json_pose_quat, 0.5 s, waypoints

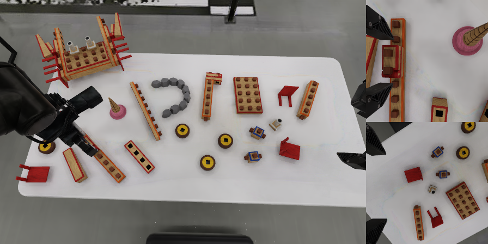R 391 -303 254, 29 0 -96, 83 -49 25, 103. L 415 410 54, -1 1 -100, -67 -74 0, 77. Camera 213 86 740, 39 1 -92, 2 -100 0
{"right": {"position": [0.391, -0.303, 0.254], "rotation": [0.073, 0.854, 0.499, 0.126], "gripper": 0.103}, "left": {"position": [0.415, 0.410, 0.054], "rotation": [0.001, -0.934, 0.358, 0.005], "gripper": 0.077}}

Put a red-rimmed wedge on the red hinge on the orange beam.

{"right": {"rotation": [0.073, 0.854, 0.500, 0.125]}, "left": {"position": [0.416, 0.409, 0.070], "rotation": [0.001, -0.927, 0.375, 0.001], "gripper": 0.078}}
